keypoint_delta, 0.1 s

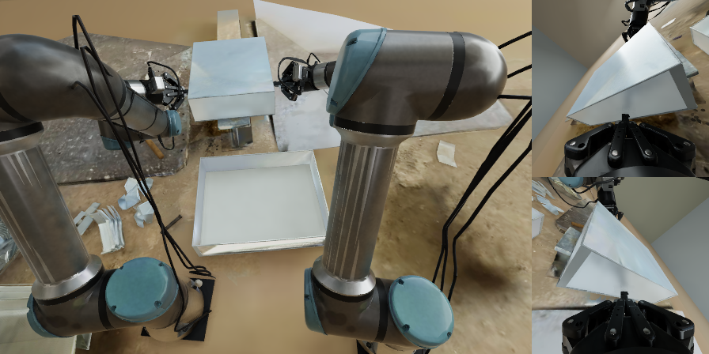R 20 592 817, -73 48 49, 7 -66 75, 0. L -290 595 791, 62 48 62, 21 66 -72, 0. Camera 766, -3 81 58, 100 3 0

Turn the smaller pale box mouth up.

R497499500500503497500497503 L503500500501503497499497503
